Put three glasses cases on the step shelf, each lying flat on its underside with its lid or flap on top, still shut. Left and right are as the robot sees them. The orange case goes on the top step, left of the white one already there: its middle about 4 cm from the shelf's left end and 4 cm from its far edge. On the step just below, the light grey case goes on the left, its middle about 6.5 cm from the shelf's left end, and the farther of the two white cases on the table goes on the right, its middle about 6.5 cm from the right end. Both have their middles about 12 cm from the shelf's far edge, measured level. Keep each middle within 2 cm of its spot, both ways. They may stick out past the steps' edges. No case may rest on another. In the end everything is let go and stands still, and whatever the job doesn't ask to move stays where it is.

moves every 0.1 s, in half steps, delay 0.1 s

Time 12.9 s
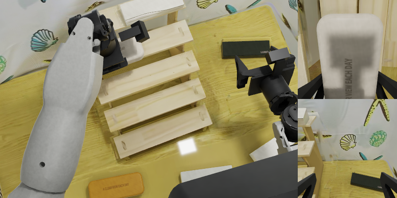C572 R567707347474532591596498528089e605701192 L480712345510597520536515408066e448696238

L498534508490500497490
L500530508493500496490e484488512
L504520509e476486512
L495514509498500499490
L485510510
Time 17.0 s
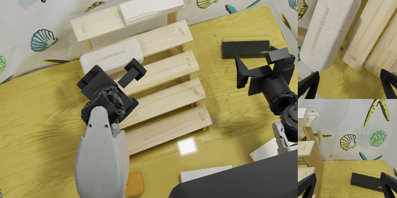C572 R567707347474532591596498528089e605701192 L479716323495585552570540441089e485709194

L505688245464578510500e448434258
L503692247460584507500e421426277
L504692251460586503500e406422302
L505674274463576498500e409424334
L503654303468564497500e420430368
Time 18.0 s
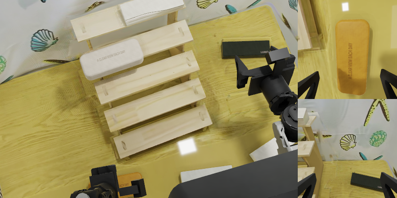C572 R567707347474532591596498528089e605701192 L480761266516596523521519404089e471693148

hold
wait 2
L503522503
L507544506
L507560504500502500500
L511562499
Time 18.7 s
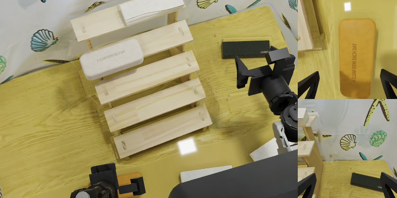C572 R567707347474532591596498528089e605701192 L480766268516596525521521405089e472694149

L507554498
L502546499
L502534501
L502526499
L505514497498500501460
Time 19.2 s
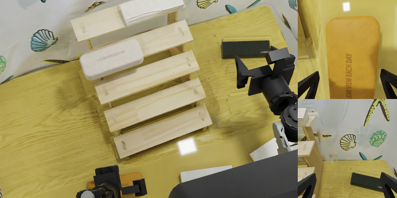C572 R567707347474532591596498528089e605701192 L480777268517595525521521404089e473695151

L505506497498500501460
L504502499500502500460
L502502501500500500460
L502502499500500500460
L502500499500500500460
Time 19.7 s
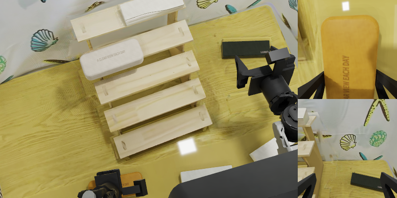C572 R567707347474532591596498528089e605701192 L481778268516596524520520404069e473696152

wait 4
L502478501
L500454500
L496418513504500501490
L491398524506500502490
L482390549512498503490
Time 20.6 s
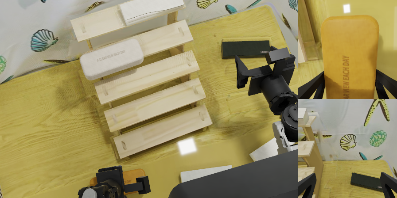C572 R567707347474532591596498528089e605701192 L483768270517595524520521404069e473696152

L476390574517496505490
L478394591519494506490
L475390601521494506490
L474390603519494506490
L477390600516494503490
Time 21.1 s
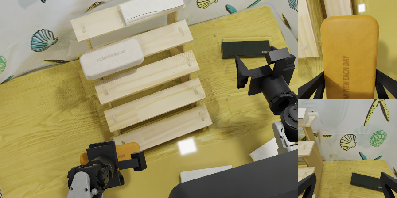C572 R567707347474532591596498528089e605701192 L479743286513593536522532408069e470699160

L479390602514492502490
L478388604512492503490
L478388604508492502490
L475386607504494499490
L476390618499494498490e451508667
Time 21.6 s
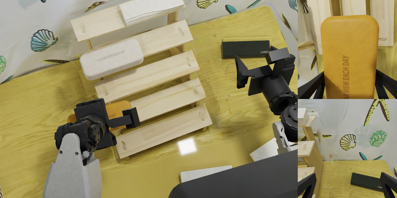C572 R567707347474532591596498528089e605701192 L474720308509590542527538411069e467706183

L475392630495492496490e439494688
L468396651491492495490e430478713
L465398671485490496490e425460735
L459406690483490495490e408436746
L456412708479490494490e388410755
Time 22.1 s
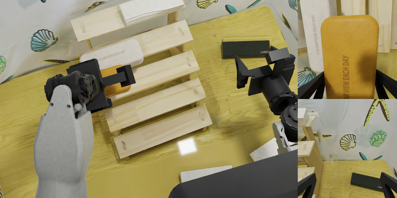C572 R567707347474532591596498528089e605701192 L472708326510592538530534411069e460706209

L454424709477490493490e393398746
L449432710476490495490e402390738
L447440695480490496490e410388715
L449446681482490497490e417390692
L453452649486490498490e429404657
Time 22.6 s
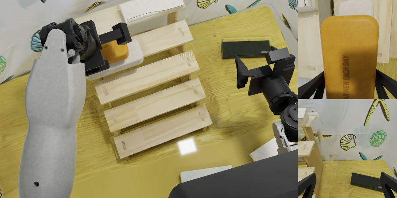C572 R567707347474532591596498528089e605701192 L471704346513594531532526409069e451699233

L456456614490492499490e444422619
L461462582494492500490e458440586
L468470551498494501490e472460552
L477478520
L489488503
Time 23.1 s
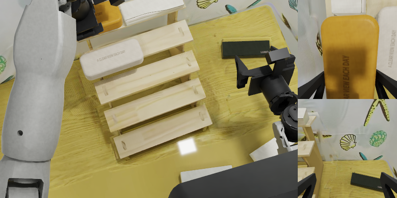C572 R567707347474532591596498528089e605701192 L466698363512596527535521409069e444688251

L492502498
L495502496
L494498498
L494498498
L498498499
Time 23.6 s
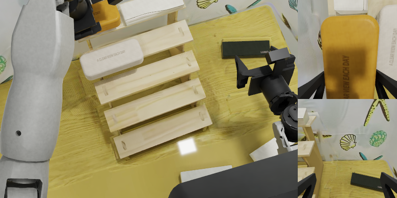C572 R567707347474532591596498528089e605701192 L466698362512596527536521409069e443688250

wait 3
L499514502
L498528506
L498534506e477492493
L499532504e469488493
L492528498
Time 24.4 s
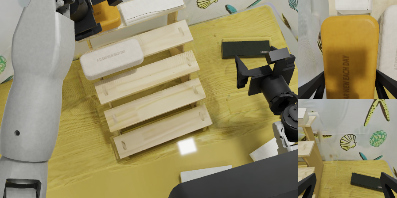C572 R567707347474532591596498528089e605701192 L467703363514595526535520409069e442688250

L481514507
L487508509
L495512503e473486498
L498508501e473486498
L492502500
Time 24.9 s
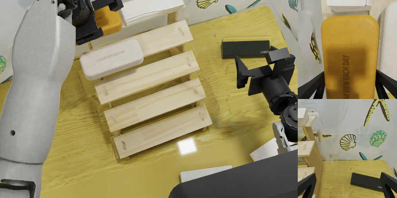C572 R567707347474532591596498528089e605701192 L466706363513595527535521409069e439687249

L493500504
hold
hold
L500502500500500500514
L500502500500500500513
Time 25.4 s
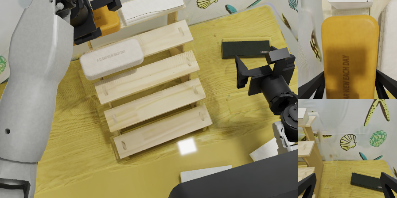C572 R567707347474532591596498528089e605701192 L465706364513596527536521409069e437685249

L500502500500500500512
hold
hold
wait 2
L504468495502498499500
L506436487504496499500
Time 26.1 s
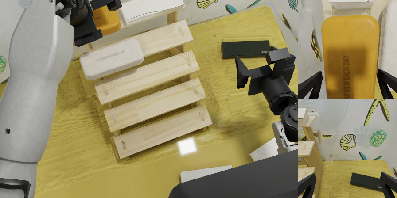C572 R567707347474532591596498528089e605701192 L465706364513596527536521409080e436685248

L511432468519484499500
L511446455532472499500e483526428
L513474441530470496506e503544409
L521510429520474497506
L524514440518480497508
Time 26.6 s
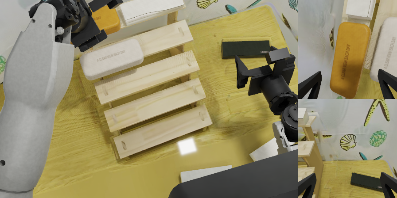C572 R567707347474532591596498528089e605701192 L467691356507587548553538424083e436689238

L528500448516486496505e565554434
L517500470507492496500e554538464
L514502489
L513502498
hold
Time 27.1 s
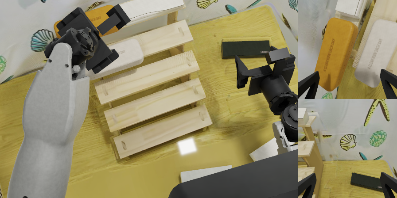C572 R567707347474532591596498528089e605701192 L471693348504583556561542433088e445698226

hold
R498500499e500500500
R496500501503494497500e504500501
R489498501508486494500e508500502
R484500499512480489500e510500503
R486506498511476484500e515500504
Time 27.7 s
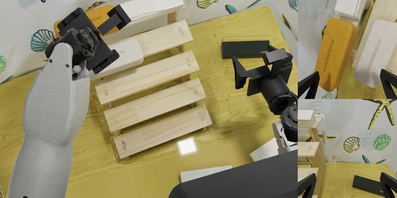C572 R565706347468529590594495534089e605701192 L471693348504583556561542433088e445698226

R481512494512470481500e519500508
R476518489513464477500e522500509
R475530480512458472500e524498509
R477544472510454467500e526498510
R484558462507452462500e526498510
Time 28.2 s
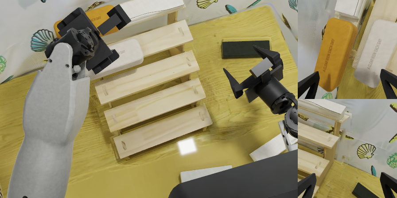C572 R558711343446528579575473561089e609700194 L471693348504583556561542433088e445698226

R491570454502448459500e526498510
R504584443496446455500e528498510
R522596438493446452500e530498513
R540602433490446449500e530496511
R561606428484448447500e528496512
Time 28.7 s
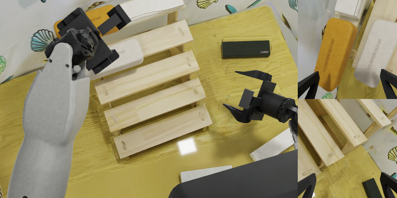C572 R558731329430555547522455586089e616700196 L471693348504583556561542433088e444698226

R579600429482452447500e526496510
R593592431480456446500e526496510
R602580436480460448500e524496509
R607564441479464452500e522496509
R606550450480470455500e521496508
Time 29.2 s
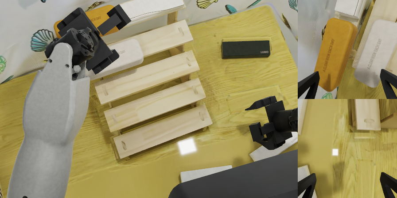C572 R579755310453588508467474591089e621699198 L471693348504583556561542433088e444698226

R597536460482476461500e517496507
R582526468484482468500e515498506
R562516479488486476500e511498505
R537508488494492486500e507498504
R516502496497496495500e504498501
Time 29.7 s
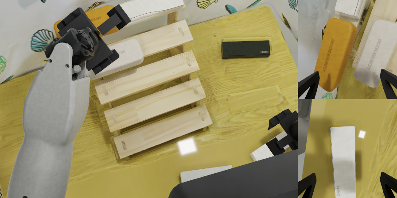C572 R600762301481597488447500585089e625699200 L471693348504583556561542433088e444698226

R506502500
R504500501
R504500501
R504500501
R504500501
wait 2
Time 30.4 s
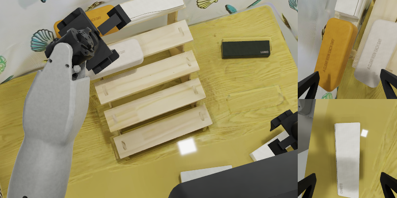C572 R601762300483598487446501584089e625698200 L471693348504583556561542433088e444698226

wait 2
R500522500500500500491
R500544500500498500491
R501558498500498500490e520496510
R495558496500498500495e521496512
R502550499
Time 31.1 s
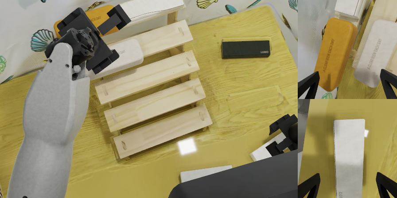C572 R601771300482598487445501583076e626698201 L471693348504583556561542433088e444698226

R504544501
R497532503
R493524502
R494512500502500501460
R494506500500500500460
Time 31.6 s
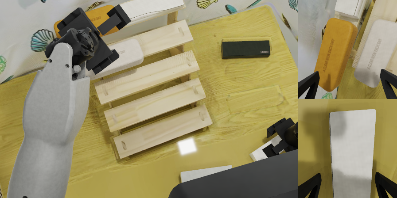C572 R603779300484598487445502584068e627699203 L471693348504583556561542433088e444698226

R492502500499498502460e506498502
R492500500499498502460e508498502
R492502498500500500460
R492502498500500500460
R494500498
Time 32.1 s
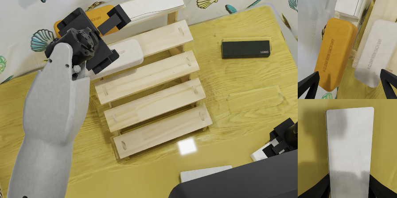C572 R603780300484598487444502583047e628698203 L471693348504583556561542433088e444698226

R496500499
R496500499
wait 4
R500478500
R500454500
R491422508502502501490
R487402517
